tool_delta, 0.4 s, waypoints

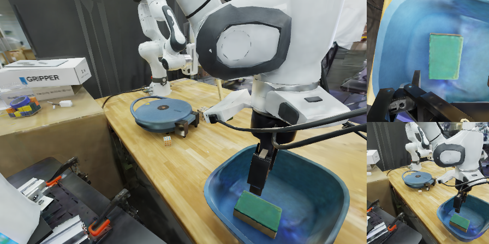R 151 288 250, -1 100 -2, 59 2 81, 88. Camera 423, -3 48 88, 100 6 0

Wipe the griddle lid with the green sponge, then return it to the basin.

R494499606498500504500
